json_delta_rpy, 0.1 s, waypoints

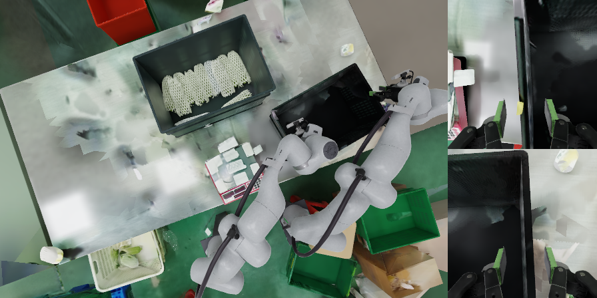R 543 -876 252, 52 8 -85, 12 -99 -2, 55. L 474 -350 249, 27 4 -96, 12 -99 0, 55. Camera 493 22 1355, 6 -2 -100, -37 -93 -1

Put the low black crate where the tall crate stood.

{"right": {"position": {"x": 29.2, "y": -3.0, "z": -54.5}, "rotation": {"roll": -1.1, "pitch": 0.4, "yaw": 0.1}}, "left": {"position": {"x": -18.1, "y": -3.0, "z": -53.9}, "rotation": {"roll": 0.0, "pitch": -0.3, "yaw": 0.7}}}
